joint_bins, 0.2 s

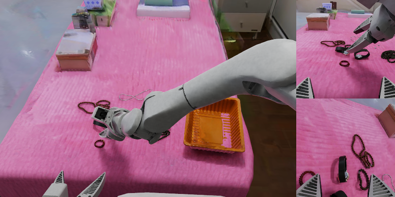R joints 58 -3 -126 -102 102 -20 -35, 560 213 92, 60 45 -67, 80 -32 50, 85. L joints 126 -17 -6 -162 5 18 -20, 336 248 104, 92 -3 -39, -2 -100 3, 119. Camera -57 21 805, 72 5 -69, 5 -100 -2

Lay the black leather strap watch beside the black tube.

126 129 127 129 127 129 128 184 128 128 128 128 128 128 128 253
